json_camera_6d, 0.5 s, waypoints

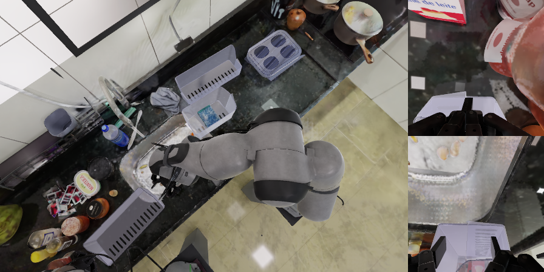R -203 252 1046, -49 67 55, 74 65 -14, 65. L -463 504 968, 1 10 100, -74 -67 7, 0. Camera 1122, 0 -23 -97
{"right": {"position": [-0.203, 0.252, 1.046], "rotation": [0.453, -0.345, 0.822, 0.744, 0.655, -0.135], "gripper": 0.065}, "left": {"position": [-0.463, 0.504, 0.968], "rotation": [-0.675, 0.735, -0.066, -0.738, -0.671, 0.071], "gripper": 0.000}}

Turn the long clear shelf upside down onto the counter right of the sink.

{"right": {"position": [-0.233, 0.278, 1.045], "rotation": [0.444, -0.342, 0.828, 0.745, 0.654, -0.129], "gripper": 0.066}, "left": {"position": [-0.442, 0.497, 0.988], "rotation": [-0.701, 0.713, -0.034, -0.712, -0.695, 0.097], "gripper": 0.000}}
